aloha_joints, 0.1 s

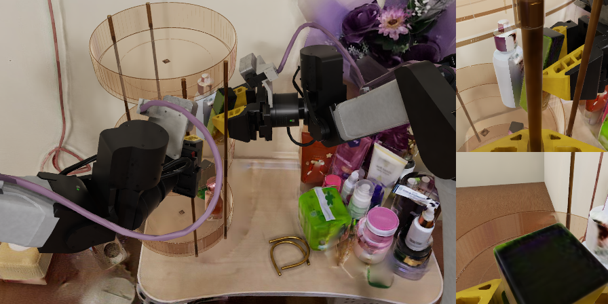R joints 23 117 68 33 -64 -14, 392 15 301, 4 99 -13, 100 -5 -2, 35. L joints -55 73 33 23 -35 -10, 287 58 331, 91 -32 -24, -34 -94 -1, 5. Camera -225 -15 806, 72 2 -69, 3 -100 0
[-0.968, 1.282, 0.573, 0.409, -0.602, -0.169, 0.06, 0.395, 2.044, 1.186, 0.573, -1.113, -0.241, 0.37]

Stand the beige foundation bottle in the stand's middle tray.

[-0.967, 1.284, 0.571, 0.383, -0.590, -0.185, 0.00, 0.419, 2.018, 1.253, 0.206, -1.039, -0.468, 0.30]
